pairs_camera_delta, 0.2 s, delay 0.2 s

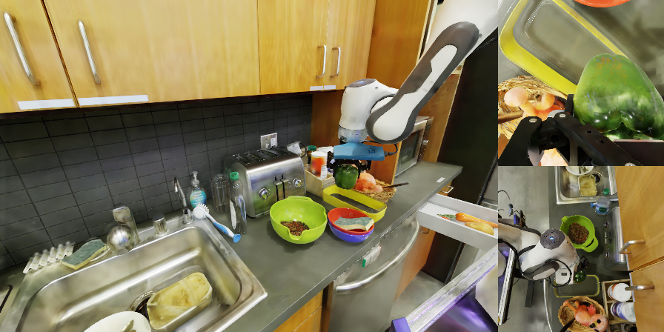R 367 38 761, 16 79 59, -94 -5 33, 78. Camera 630, -6 -94 -35

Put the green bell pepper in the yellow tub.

position x=+41 y=+24 z=+24 rotation rx=+1.6 ry=+7.2 rz=+2.5 grip=-39
